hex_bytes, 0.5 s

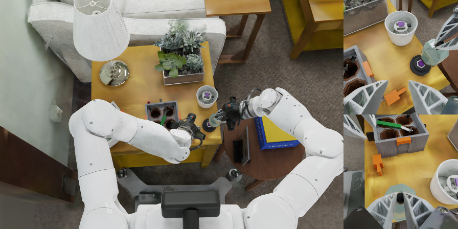R 185 1312 477, -63 77 8, 13 0 99, 13. L 67 1279 431, 23 81 54, 92 0 -39, 30. Camera 1423, -1 94 35, 100 1 0

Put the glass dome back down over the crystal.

84E8018A3800800800F8D800800800800800800B99
